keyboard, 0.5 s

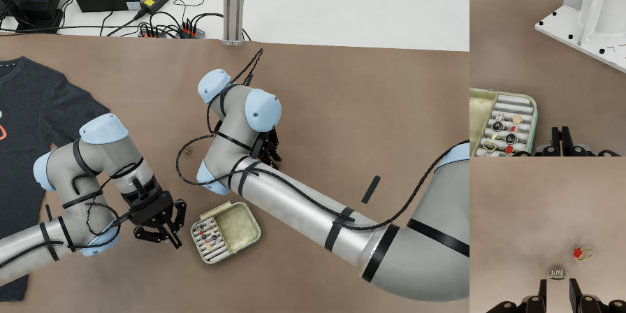R 134 816 341, 55 81 -23, 39 0 92, 25. L -115 757 115, 41 70 -58, -81 0 -58, 7. Camera 844, 2 92 40, 100 -3 0

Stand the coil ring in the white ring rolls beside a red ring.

R> f5 L> x7
